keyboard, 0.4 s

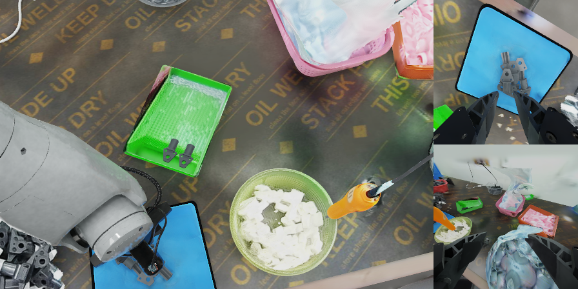R 470 526 210, -47 58 67, 81 -3 59, 79. L -139 774 115, 0 100 0, -79 0 -62, 26. Camera 824, 0 93 37, 100 0 0

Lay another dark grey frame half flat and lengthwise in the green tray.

L> a1 f11 w1 x20
